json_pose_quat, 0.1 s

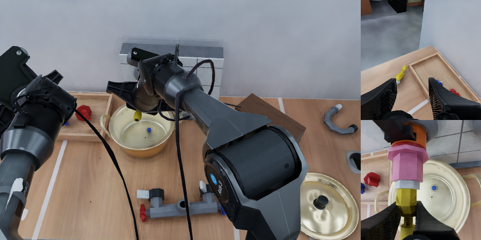R 366 84 149, 43 30 -85, -1 -94 -34, 20. L 271 304 239, 50 63 -60, 85 -50 18, 42. Camera -133 -41 702, 64 4 -77, 6 -100 0
{"right": {"position": [0.366, 0.084, 0.149], "rotation": [0.166, -0.961, 0.043, -0.215], "gripper": 0.020}, "left": {"position": [0.271, 0.304, 0.239], "rotation": [0.148, -0.758, -0.476, -0.421], "gripper": 0.042}}

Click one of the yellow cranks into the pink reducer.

{"right": {"position": [0.365, 0.081, 0.149], "rotation": [0.082, -0.972, 0.024, -0.218], "gripper": 0.000}, "left": {"gripper": 0.043}}
